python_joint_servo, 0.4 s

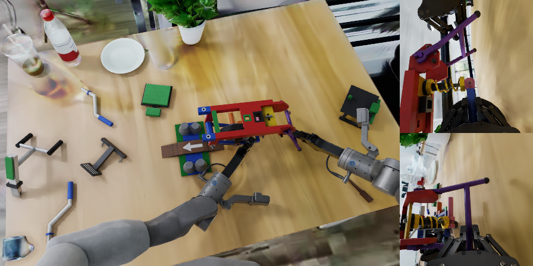R joints 44 48 -80 -56 113 23 37, 530 -217 65, 55 75 -36, 12 -50 -86, 10. L joints -29 11 83 -59 38 26 34, 497 -88 55, 86 -52 -2, 0 4 -100, 12. Camera 123 25 878, 43 4 -90, 10 -100 0
right.servo_j([0.764, 0.840, -1.393, -0.980, 1.974, 0.393, 0.651])
right.gripper.move(0.010)
left.servo_j([-0.498, 0.185, 1.441, -1.028, 0.671, 0.461, 0.587])
left.gripper.move(0.012)

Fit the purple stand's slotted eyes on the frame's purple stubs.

right.servo_j([0.753, 0.814, -1.390, -0.935, 1.984, 0.412, 0.698])
right.gripper.move(0.000)
left.gripper.move(0.000)
